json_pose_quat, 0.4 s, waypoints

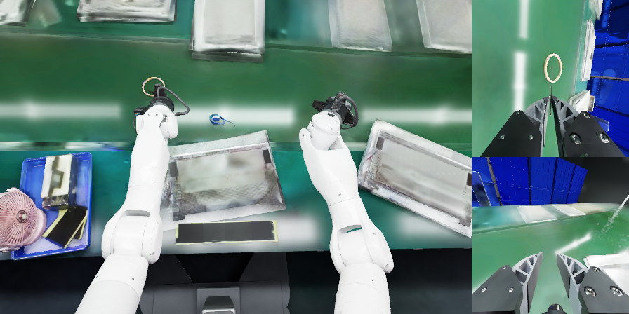R 665 -410 137, 73 -54 -42, -55 -83 11, 24. L 722 192 66, 79 9 -61, 60 7 79, 4. Camera 150 3 933, 37 -6 -93, -2 -100 6
{"right": {"position": [0.665, -0.410, 0.137], "rotation": [0.200, 0.816, -0.214, 0.498], "gripper": 0.024}, "left": {"position": [0.722, 0.192, 0.066], "rotation": [0.294, 0.596, 0.669, 0.332], "gripper": 0.004}}

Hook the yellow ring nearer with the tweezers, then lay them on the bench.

{"right": {"position": [0.665, -0.410, 0.136], "rotation": [0.200, 0.816, -0.214, 0.499]}, "left": {"position": [0.701, 0.205, 0.062], "rotation": [0.273, 0.563, 0.700, 0.343], "gripper": 0.000}}
